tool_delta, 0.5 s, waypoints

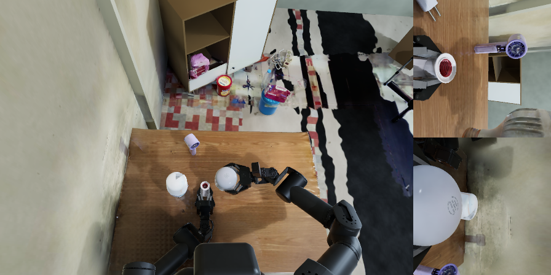R 85 1120 343, -98 20 -3, -3 0 100, 94. L 7 1282 341, 1 29 96, 100 0 -1, 33. Camera 1305, 1 90 44, 100 -1 0

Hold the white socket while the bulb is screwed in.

R502498544500500500459 L497524487500500500467
